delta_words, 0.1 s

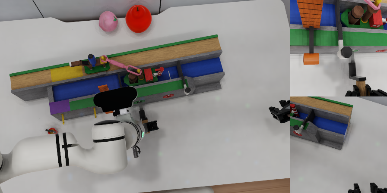R 346 760 169, -18 94 30, 85 0 52, 28. L 1 851 132, 20 95 23, 95 -24 19, 16. Camera 932, 0 97 25, 100 0 0

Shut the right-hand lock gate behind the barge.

R right 0 tipaway 0 close 1 L right 1 near 4 tipaway 0 close 16
